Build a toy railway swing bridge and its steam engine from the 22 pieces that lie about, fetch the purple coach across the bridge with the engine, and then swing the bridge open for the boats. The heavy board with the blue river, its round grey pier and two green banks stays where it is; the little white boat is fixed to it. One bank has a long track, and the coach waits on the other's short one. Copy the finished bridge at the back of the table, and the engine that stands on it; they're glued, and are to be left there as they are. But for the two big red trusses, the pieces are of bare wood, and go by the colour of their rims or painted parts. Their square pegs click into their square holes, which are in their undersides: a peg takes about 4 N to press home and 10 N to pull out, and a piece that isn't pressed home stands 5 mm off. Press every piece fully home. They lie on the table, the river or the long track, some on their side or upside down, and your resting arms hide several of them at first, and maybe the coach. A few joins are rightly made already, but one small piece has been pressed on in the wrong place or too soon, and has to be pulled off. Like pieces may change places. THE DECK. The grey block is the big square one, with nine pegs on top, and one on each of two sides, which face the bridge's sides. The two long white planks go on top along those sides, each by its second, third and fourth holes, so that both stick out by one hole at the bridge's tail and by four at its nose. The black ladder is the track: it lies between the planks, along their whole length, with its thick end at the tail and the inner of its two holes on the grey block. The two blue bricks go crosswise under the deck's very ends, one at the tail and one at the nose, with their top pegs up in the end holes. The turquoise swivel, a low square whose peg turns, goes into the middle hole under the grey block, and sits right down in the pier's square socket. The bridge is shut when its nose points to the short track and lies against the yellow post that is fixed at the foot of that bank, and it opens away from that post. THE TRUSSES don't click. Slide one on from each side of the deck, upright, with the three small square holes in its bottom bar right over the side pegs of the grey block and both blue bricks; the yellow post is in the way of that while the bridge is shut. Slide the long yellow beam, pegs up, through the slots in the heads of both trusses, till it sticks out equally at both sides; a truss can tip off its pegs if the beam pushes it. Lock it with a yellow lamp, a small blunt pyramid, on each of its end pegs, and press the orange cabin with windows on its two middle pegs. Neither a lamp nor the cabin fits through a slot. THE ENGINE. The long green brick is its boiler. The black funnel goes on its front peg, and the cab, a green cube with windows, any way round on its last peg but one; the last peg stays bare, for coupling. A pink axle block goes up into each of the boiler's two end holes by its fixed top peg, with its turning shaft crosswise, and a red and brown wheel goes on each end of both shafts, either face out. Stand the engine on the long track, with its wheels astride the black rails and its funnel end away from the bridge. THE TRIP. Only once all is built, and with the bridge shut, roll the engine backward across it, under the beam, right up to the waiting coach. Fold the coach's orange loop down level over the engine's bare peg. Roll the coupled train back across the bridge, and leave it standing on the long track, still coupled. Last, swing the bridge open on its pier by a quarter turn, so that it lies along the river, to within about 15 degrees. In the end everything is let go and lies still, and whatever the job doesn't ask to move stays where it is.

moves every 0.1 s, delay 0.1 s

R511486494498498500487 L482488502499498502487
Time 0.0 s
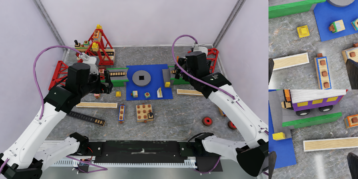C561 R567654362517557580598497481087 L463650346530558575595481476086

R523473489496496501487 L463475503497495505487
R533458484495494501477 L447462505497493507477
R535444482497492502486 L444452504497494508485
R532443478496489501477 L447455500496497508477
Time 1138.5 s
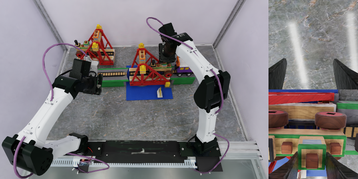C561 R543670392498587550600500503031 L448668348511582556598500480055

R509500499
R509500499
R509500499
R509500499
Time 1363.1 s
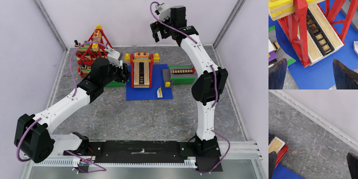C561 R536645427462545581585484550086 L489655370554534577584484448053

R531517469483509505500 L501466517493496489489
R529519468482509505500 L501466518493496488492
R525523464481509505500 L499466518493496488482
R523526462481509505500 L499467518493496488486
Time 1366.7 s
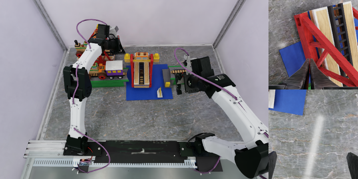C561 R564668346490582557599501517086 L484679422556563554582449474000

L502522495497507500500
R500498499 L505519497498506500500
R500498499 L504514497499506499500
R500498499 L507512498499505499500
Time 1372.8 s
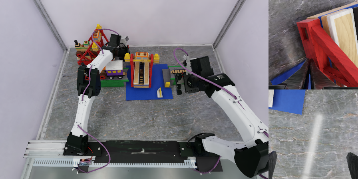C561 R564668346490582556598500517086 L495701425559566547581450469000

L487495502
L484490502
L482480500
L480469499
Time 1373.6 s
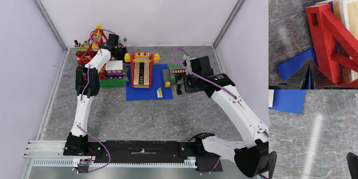C561 R564668346490582556598500517086 L491700422558570543582449473000

L477419479507501499500
L474420469506501500500
L472424461504501500500
L471428459503500501500
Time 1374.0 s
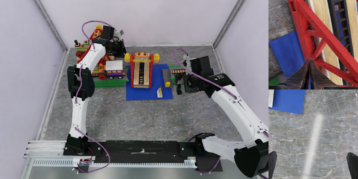C561 R564668346490582556598500518086 L488680416558567546582450471000

L472431458
L472434457
L472437455
L472439453500500502500
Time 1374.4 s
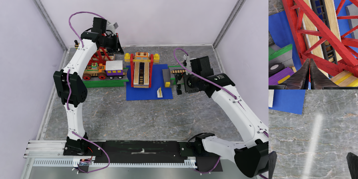C561 R564668346490582556598500518086 L483659405557566548582451470000

L472439452
L473434452502501502500
L471433450503501503500
L470434446504500504500
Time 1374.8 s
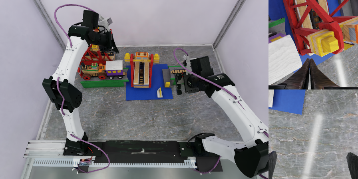C561 R564668346490582556598500518086 L478644393556568547583452471000

L468442439503500506500
L467449436502499507500
L467464438503499510500
L467476443503499511500
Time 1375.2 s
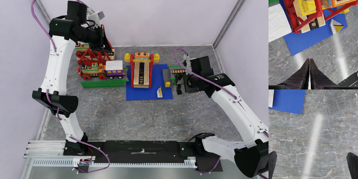C561 R564668346490582556598500518086 L472627378555569548584455468000

L469487447503499513500
L472505454503498514500
L474521460503498516500
L476530466504498516500
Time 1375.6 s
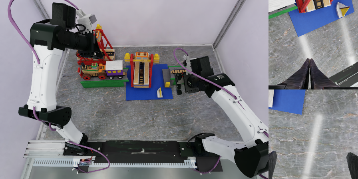C561 R564668346490582556598500518086 L465623361548573549588463469000

L481529478509499515500
L483530490512499514500
L485533495512499514500
L487535501512498513500
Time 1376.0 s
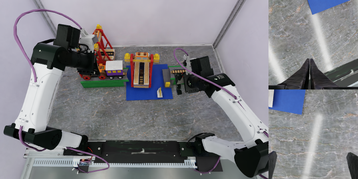C561 R564668346490582556598500518086 L461635348538580547592475468000

L489536504512498512500
L490536506512498511500
L491536510512498511500
L493536513512498510500
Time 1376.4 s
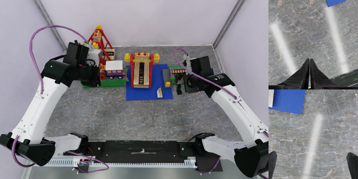C561 R564668346490582556598500518086 L459649344529582549593487467000

L495535515511498509500
L495523516510498506500
L495516510510498504521
L495511505510498502521
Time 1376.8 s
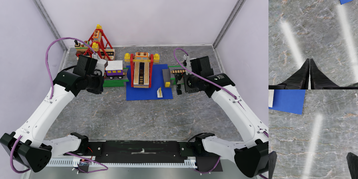C561 R564668346490582556598500518086 L459662344523583551594495466001

L495512498509498502518
L495509499507498502500
L496506500506497501540
L495505501505497501540
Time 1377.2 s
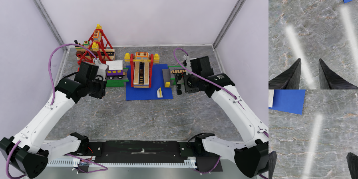C561 R564668346490582556598500518086 L459666342523581554593498464026

L495506499505497501540
L495505498505497500528
L495504498505497500523
L495504498504496500511
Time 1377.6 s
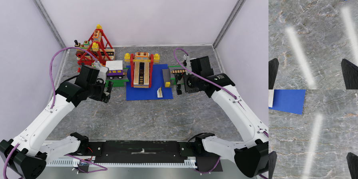C561 R564668346490582556598500518086 L459668340523581554593498464080

L496504499504496500500
L496504501503496501500
L495502503503497501500
L495501505503497501500
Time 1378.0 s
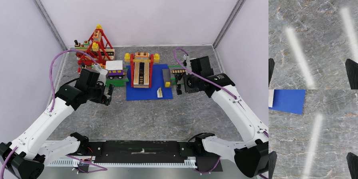C561 R564668346490582556598500518086 L459669338523581555593498464085

L495501505503497501500
L495501506503497501500
L495501506503497501500
L495501505503497500500
L496500503503498500500
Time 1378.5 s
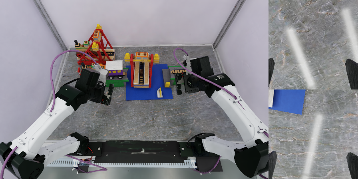C561 R564668346490582556598500518086 L459669338522580556594499465085

L498499502
L498498502
hold
hold
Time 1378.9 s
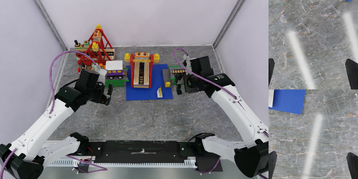C561 R564668346490582556598500518086 L458669339521579558594500466085

hold
hold
hold
hold
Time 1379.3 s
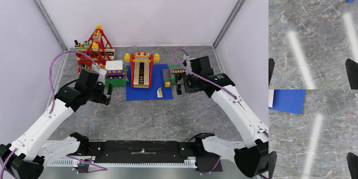C561 R564668346490582556598500518086 L458669339521578558594500466085

hold
hold
hold
hold
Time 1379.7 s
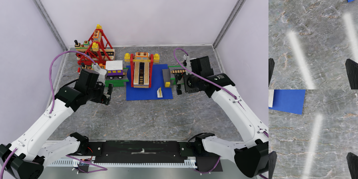C561 R564668346490582556598500518086 L458669339521578558594500466085

hold
hold
hold
hold
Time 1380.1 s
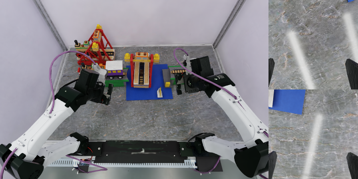C561 R564668346490582556598500518086 L458669339521578558594500466085

done
